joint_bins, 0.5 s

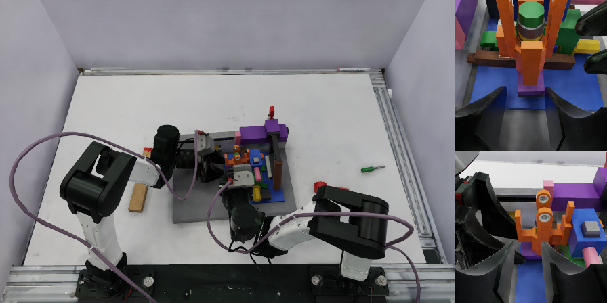R joints 72 103 34 69 65 0, 261 -4 140, 99 12 0, 12 -99 -1, 30. L joints -24 109 43 43 61 18, 312 19 74, 7 -98 -19, -100 -8 5, 44. Camera -168 9 954, 52 0 -86, -1 -100 0

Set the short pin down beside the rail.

129 128 128 128 129 127 86 134 116 129 112 134 134 127
